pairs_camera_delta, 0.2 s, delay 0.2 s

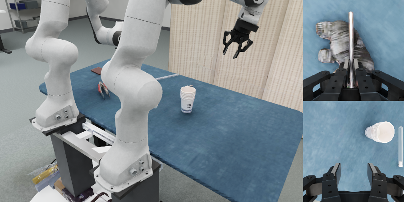R 368 -224 1133, -30 82 49, -92 -38 8, 40. L -173 -183 1600, 0 87 48, 4 48 -87, 6. Camera 664, 0 -87 -48

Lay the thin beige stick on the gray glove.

R: position x=+0 y=+0 z=+0 rotation rx=-0.1 ry=+0.0 rz=+0.0 grip=+1 | L: position x=+0 y=+3 z=+4 rotation rx=+0.0 ry=+0.1 rz=+0.5 grip=-5
